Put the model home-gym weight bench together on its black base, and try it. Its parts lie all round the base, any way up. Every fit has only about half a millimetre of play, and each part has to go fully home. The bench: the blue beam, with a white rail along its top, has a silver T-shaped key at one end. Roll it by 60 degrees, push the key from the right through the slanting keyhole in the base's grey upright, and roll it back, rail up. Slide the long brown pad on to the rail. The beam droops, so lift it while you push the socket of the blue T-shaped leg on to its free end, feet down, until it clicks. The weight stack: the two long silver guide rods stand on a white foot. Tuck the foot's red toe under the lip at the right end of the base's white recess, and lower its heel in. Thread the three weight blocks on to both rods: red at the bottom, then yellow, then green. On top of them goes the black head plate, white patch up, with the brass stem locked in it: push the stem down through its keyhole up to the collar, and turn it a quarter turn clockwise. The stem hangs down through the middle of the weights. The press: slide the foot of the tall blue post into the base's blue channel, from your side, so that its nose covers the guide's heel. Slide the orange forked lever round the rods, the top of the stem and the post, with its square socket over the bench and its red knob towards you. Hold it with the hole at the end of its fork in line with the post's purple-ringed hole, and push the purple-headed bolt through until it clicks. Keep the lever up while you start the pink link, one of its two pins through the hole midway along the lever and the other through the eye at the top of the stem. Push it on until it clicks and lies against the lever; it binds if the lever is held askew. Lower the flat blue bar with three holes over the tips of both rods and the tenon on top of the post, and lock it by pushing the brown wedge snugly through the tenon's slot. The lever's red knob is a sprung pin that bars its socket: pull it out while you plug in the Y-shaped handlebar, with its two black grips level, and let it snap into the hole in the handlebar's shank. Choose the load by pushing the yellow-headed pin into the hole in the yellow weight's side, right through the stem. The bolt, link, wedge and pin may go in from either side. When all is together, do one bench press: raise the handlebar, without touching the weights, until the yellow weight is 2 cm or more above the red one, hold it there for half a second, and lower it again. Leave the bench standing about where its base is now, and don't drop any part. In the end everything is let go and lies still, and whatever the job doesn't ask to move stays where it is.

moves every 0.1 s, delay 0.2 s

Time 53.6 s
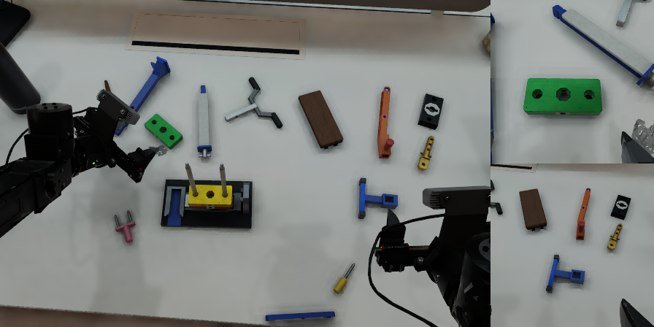C566 R567641297497557582600498505086 L452681350553561559575499434087

R514500471500492501500 L501498500
R503502485499493501500 L501498499
R497503496499495501500 L501498499
R494502501499496501500 L501498499
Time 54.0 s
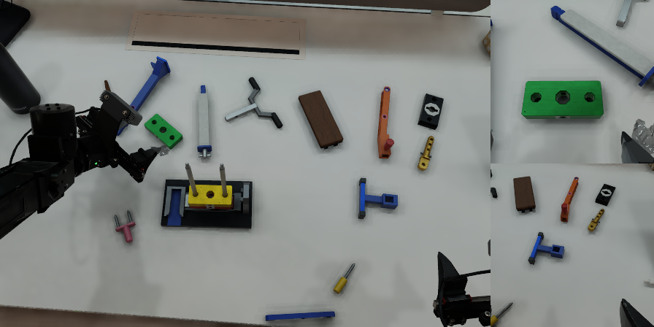C566 R575639285493556582600499509086 L453681351553560560575500434087

R496501501500497500500
R496501501
R496500501
R497500502
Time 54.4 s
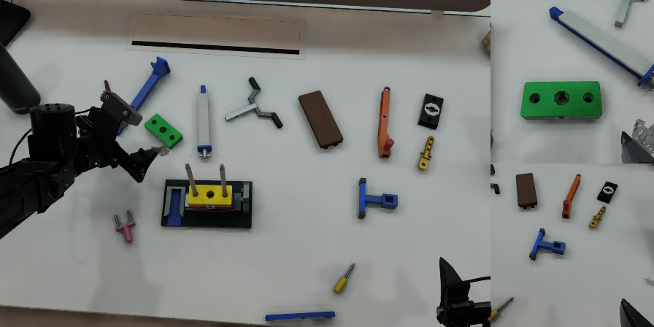C566 R575640285491557582599499511086 L453680351553560560574500433087

R498500501
hold
hold
hold
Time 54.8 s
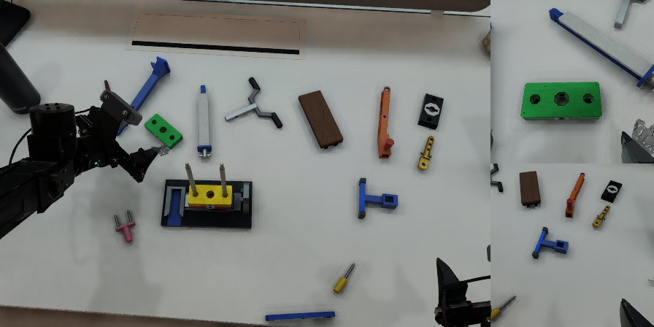C566 R574641285490557581599499513086 L453680351553560560574500433087

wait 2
L504508504499499500500
L507515508
L506516509
L504514509
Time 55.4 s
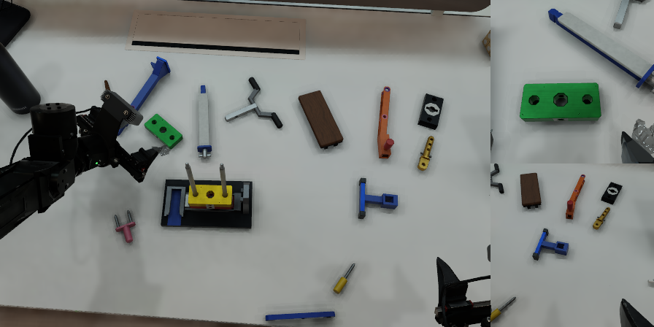C566 R574640285490557581599499513086 L454682351554560559574500433087

L504510510
L503510510
L503510507
L501507505
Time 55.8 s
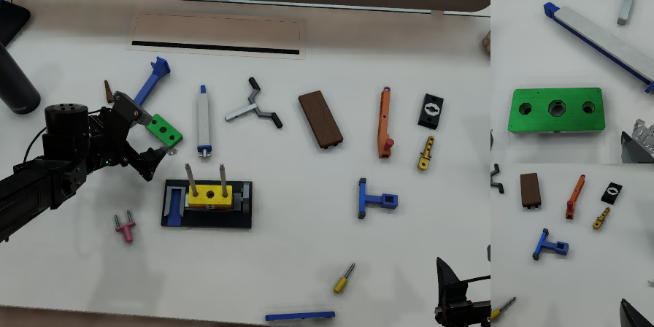C566 R574640285490557581599499513086 L456686354554560559574500433087

L501505506
L502506507
L503508507
L503508506
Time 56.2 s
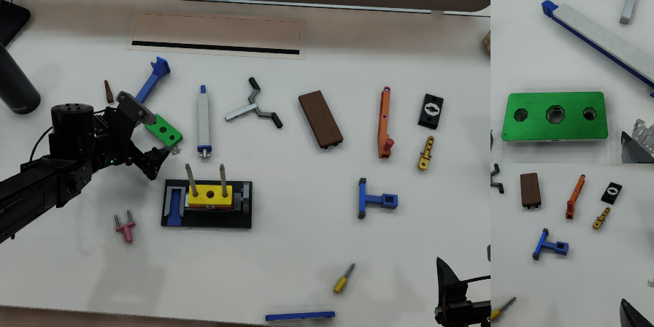C566 R574640285490557581599499513086 L457687355554560559574500433087

L501505505
L499503504
L499503503
L499503503
